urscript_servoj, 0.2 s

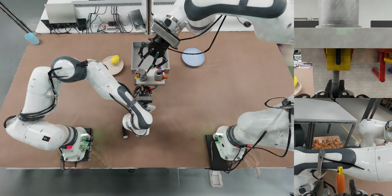R joints -25 28 82 -102 33 112 -116, 277 37 453, -63 59 -51, 49 81 33, 40. L joints -20 62 -62 -132 139 50 -141, 345 54 171, 100 2 2, 2 -100 0, 9. Camera -54 20 937, 35 1 -94, -1 -100 -1
servoj([-0.4383, 0.4884, 1.4287, -1.7810, 0.5748, 1.9468, -2.0257]) # right
rq_move(136) # right
servoj([-0.3408, 1.0873, -1.0750, -2.3057, 2.4206, 0.8804, -2.4649]) # left
rq_move(229) # left

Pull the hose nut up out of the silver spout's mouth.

servoj([-0.3139, 1.0577, -1.1091, -2.3249, 2.4075, 0.8913, -2.4443]) # left
rq_move(254) # left
